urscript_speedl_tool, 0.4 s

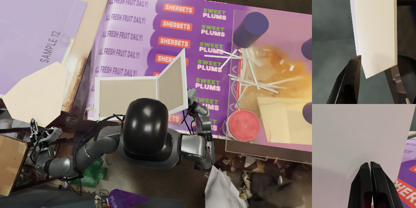R 70 833 223, -81 -17 56, 52 21 83, 0. L -508 905 90, -43 20 88, 9 98 -18, 39. Camera 928, 2 98 19, 100 -2 0

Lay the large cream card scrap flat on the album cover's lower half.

speedl(in_tool([0.000, 0.000, 0.000, 0.00, 0.00, 0.00]), a=5) # right
rq_move(255) # right
speedl(in_tool([0.002, 0.000, 0.001, 0.00, 0.00, 0.00]), a=5) # left
rq_move(147) # left
